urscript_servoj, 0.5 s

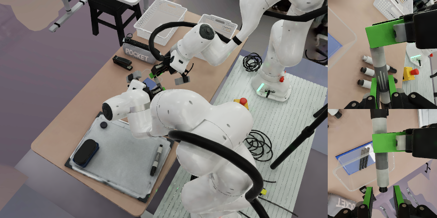R joints 28 0 16 -129 -36 160 -79, 471 32 174, 54 24 -81, 28 85 44, 36. L joints -54 0 37 -135 -69 115 74, 414 77 132, -20 -84 -51, -61 -30 73, 19. Camera 50 710 1151, 26 -46 -85, -87 -49 0
servoj([0.4876, -0.0051, 0.2869, -2.2517, -0.6256, 2.7899, -1.3802]) # right
rq_move(149) # right
servoj([-0.9481, -0.0073, 0.6504, -2.3641, -1.2128, 2.0063, 1.2981]) # left
rq_move(201) # left

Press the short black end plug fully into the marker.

servoj([0.4339, -0.1280, 0.1530, -2.3616, -0.2774, 2.8523, -1.8552]) # right
servoj([-0.9872, -0.1695, 0.5282, -2.4531, -0.9005, 2.2792, 0.7220]) # left
rq_move(255) # left
